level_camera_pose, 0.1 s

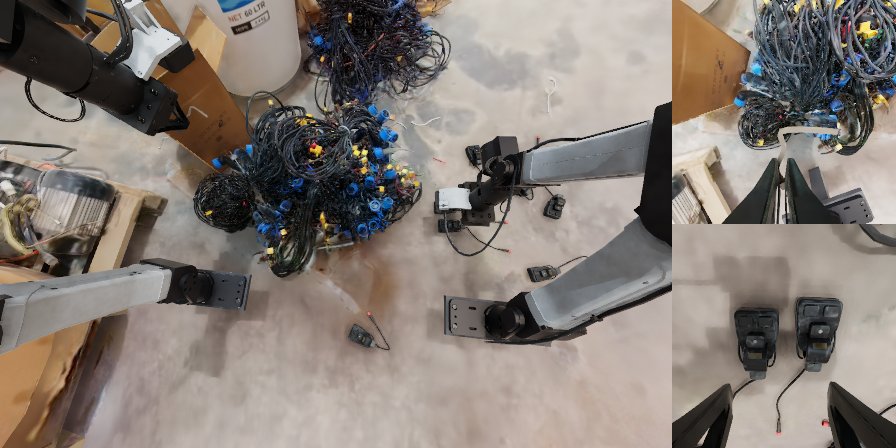R 327 650 189, 0 100 -2, 5 2 100, 66. L -270 320 254, 7 96 27, 85 8 -51, 8. Camera 738, -4 97 24, 100 4 0
R582662297500600498505502600066 L432580314507596527585508449008

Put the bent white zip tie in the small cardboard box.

L427581323511595529580509440000
